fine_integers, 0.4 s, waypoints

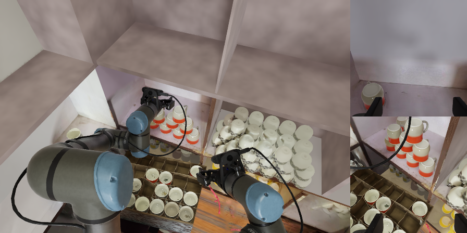R 454 -40 273, 56 43 -71, 61 -80 0, 87. L 763 259 228, 91 0 -42, 1 -100 2, 87. Camera 80 -20 1002, 59 19 -78, 30 -95 0
45365,-3970,27263,-25584,-8652,-10560,8746,76278,25855,22805,26411,289,16783,8697

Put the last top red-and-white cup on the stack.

45363,-3958,27258,-25580,-8639,-10561,8753,86409,38148,10645,27840,1534,15431,8731
